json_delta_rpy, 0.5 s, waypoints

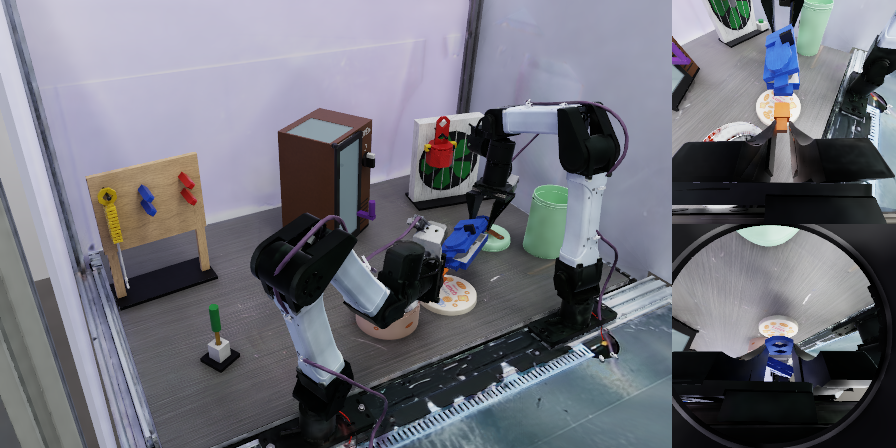R 266 -258 127, -12 21 -97, -87 -49 0, 38. L 144 -37 123, 47 -86 -18, -88 -48 2, 16. Camera -624 606 853, 75 -40 -52, -47 -88 0

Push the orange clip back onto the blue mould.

{"right": {"position": {"x": -1.4, "y": -0.1, "z": 1.5}, "rotation": {"roll": 1.2, "pitch": 0.3, "yaw": -0.5}, "grip": 0.00}, "left": {"position": {"x": -0.3, "y": -0.1, "z": 0.0}, "rotation": {"roll": 0.4, "pitch": 0.4, "yaw": 0.1}, "grip": 0.00}}
